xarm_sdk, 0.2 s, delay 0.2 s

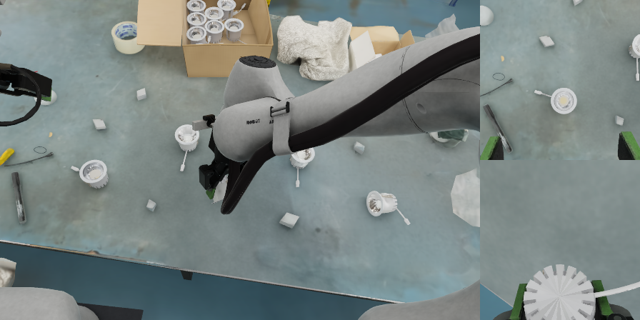R 355 28 77, -34 15 -93, 57 -75 -33, 49. L 347 361 386, 46 0 -89, 3 -100 1, 85. Camera 4 0 848, 49 -1 -87, 9 -99 7
right.set_servo_cartesian([354.5, 27.9, 76.6, -160.6, 10.0, 40.6])
right.set_gripper_position(482)
left.set_servo_cartesian([347.3, 361.1, 385.7, 179.4, -27.5, 1.7])
left.set_gripper_position(848)

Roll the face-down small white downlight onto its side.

right.set_servo_cartesian([374.3, 18.9, 77.4, -167.0, 27.9, 27.1])
right.set_gripper_position(82)
